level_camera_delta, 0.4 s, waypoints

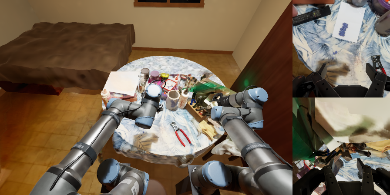R 445 726 525, -25 86 44, 5 46 -89, 55. L 19 720 456, -3 97 23, 97 -3 24, 88. Camera 937, -1 77 64, 100 2 0

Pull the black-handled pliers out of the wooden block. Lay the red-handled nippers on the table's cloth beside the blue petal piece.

R500500500500500500501 L629597478485486497500
